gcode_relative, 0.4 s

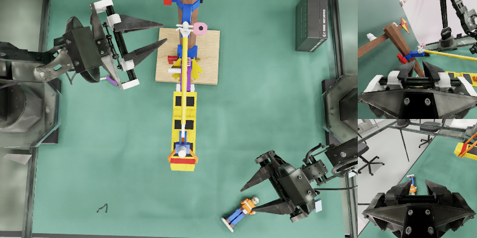R -220 -140 103, -44 74 -51, 88 48 -5, 44. L 88 62 307, 36 -93 -12, -88 -29 -39, 21. Camera -154 8 795, 17 3 -98, 1 -100 -3

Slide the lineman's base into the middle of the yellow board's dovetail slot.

T1 G91 G1 X-14.1 Y-4.7 Z-24.7 A-3.8 B-4.1 C5.5 S44.4
T2 G91 G1 X0.0 Y0.0 Z0.0 A0.0 B0.0 C0.0 S21.5
